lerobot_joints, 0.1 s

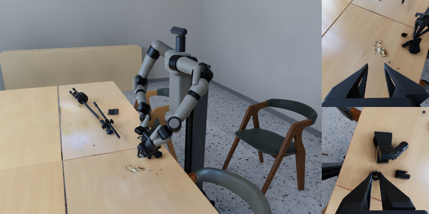R joints -28 13 -84 -92 -6 38 -35, 274 166 15, -18 46 -87, 94 34 -1, 17. L joints -12 93 -39 -89 41 -21 -49, 397 425 136, 32 -56 -77, -87 -49 -1, 41. Torso joints 690. Base. Camera 703 1616 832, -30 -89 -34, -95 32 0
{"right_j1.pos": -27.8, "right_j2.pos": 12.5, "right_j3.pos": -84.1, "right_j4.pos": -92.4, "right_j5.pos": -5.5, "right_j6.pos": 38.2, "right_j7.pos": -35.3, "right_grip.pos": 19, "left_j1.pos": -11.9, "left_j2.pos": 93.1, "left_j3.pos": -39.3, "left_j4.pos": -89.3, "left_j5.pos": 40.9, "left_j6.pos": -21.1, "left_j7.pos": -48.7, "left_grip.pos": 45, "t1.pos": 689.8, "forward.pos": 0.0, "left.pos": 0.0, "turn_left.pos": 0.0}

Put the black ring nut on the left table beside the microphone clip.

{"right_j1.pos": -27.5, "right_j2.pos": 12.4, "right_j3.pos": -84.0, "right_j4.pos": -91.8, "right_j5.pos": -5.7, "right_j6.pos": 37.4, "right_j7.pos": -35.3, "right_grip.pos": 36, "left_j1.pos": -11.9, "left_j2.pos": 93.1, "left_j3.pos": -39.3, "left_j4.pos": -89.3, "left_j5.pos": 40.9, "left_j6.pos": -21.1, "left_j7.pos": -48.7, "left_grip.pos": 46, "t1.pos": 689.8, "forward.pos": 0.0, "left.pos": 0.0, "turn_left.pos": 0.0}
